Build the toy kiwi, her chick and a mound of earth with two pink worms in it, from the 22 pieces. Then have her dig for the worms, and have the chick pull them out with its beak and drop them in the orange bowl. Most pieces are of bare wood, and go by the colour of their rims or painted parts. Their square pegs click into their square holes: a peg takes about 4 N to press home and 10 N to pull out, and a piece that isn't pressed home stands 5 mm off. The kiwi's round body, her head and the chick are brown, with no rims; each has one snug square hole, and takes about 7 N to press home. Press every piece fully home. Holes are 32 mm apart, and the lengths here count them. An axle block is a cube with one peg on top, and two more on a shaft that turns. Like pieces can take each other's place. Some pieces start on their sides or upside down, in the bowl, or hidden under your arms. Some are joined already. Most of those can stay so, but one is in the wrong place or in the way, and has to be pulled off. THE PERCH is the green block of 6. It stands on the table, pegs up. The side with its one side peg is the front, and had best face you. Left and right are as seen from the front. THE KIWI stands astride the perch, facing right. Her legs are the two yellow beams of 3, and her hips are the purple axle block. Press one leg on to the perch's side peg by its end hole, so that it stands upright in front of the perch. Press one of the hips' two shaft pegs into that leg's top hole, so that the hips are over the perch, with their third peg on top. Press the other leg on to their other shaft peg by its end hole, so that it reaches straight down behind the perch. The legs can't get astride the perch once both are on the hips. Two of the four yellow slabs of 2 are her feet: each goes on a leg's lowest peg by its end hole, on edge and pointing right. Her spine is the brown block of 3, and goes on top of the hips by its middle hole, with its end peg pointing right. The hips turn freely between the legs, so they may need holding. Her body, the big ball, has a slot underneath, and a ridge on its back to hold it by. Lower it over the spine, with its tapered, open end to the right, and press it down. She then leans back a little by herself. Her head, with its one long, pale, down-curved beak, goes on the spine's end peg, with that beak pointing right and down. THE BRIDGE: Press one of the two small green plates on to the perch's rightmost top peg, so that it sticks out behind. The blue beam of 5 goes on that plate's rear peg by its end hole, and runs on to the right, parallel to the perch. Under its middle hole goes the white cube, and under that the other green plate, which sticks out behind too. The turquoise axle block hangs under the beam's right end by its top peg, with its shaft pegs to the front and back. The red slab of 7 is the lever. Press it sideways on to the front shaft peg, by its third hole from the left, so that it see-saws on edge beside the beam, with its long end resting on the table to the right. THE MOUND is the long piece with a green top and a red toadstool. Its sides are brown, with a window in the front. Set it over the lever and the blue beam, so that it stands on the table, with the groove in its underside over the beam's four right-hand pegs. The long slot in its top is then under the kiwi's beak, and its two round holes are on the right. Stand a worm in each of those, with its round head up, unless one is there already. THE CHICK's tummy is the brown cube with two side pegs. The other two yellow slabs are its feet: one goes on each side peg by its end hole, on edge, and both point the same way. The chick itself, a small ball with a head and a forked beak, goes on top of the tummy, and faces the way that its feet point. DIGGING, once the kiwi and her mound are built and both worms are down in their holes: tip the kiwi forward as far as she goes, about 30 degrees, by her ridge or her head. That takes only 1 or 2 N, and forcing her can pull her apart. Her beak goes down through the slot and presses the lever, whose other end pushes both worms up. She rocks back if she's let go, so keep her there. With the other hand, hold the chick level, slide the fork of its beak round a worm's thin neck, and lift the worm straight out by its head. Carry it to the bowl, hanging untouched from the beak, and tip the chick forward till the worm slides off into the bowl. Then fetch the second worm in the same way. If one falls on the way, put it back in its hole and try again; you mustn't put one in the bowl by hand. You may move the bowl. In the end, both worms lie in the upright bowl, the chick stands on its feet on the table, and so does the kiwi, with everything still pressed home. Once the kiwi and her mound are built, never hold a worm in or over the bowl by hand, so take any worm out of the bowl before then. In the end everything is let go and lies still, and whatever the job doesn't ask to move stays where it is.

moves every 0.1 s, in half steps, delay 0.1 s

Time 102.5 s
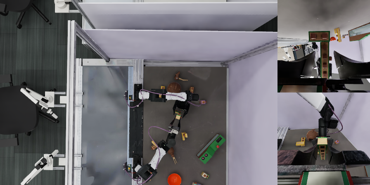C588 R563948216532497595593483468031 L568977217488571431593484467068

L502510488
L502510488
L502510488
L502510488
L502510488
L500510488
L500508492
